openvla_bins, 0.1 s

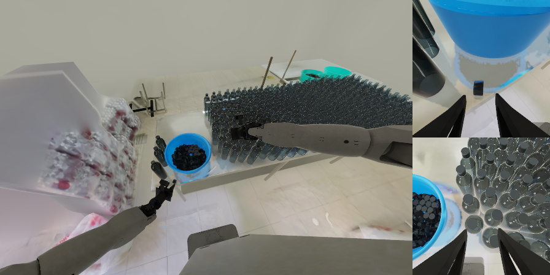R 180 -24 716, -12 1 99, 98 -16 12, 44. L -235 317 773, 26 -30 92, 95 24 -20, 39. Base. Head -11 50. Camera 853, -1 -63 -77

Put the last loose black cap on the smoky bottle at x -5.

128 128 128 128 128 128 127 128 128 128 128 128 128 114 128 128 128 128 128
